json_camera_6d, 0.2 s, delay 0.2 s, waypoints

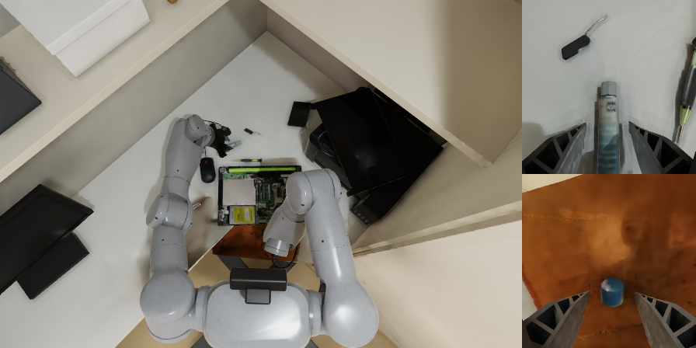R 76 250 1289, 5 15 99, -96 -28 9, 39. L -131 -118 1314, 45 10 89, 37 89 -28, 38. Camera 1232, 1 -31 -95
{"right": {"position": [0.076, 0.250, 1.289], "rotation": [-0.288, 0.949, -0.125, -0.956, -0.278, 0.092], "gripper": 0.039}, "left": {"position": [-0.131, -0.118, 1.314], "rotation": [0.817, -0.450, -0.362, 0.365, 0.888, -0.279], "gripper": 0.038}}

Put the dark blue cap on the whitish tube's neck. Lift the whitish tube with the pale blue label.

{"right": {"position": [0.076, 0.253, 1.296], "rotation": [-0.297, 0.946, -0.132, -0.954, -0.288, 0.083], "gripper": 0.000}, "left": {"position": [-0.128, -0.116, 1.320], "rotation": [0.816, -0.451, -0.363, 0.366, 0.887, -0.281], "gripper": 0.000}}
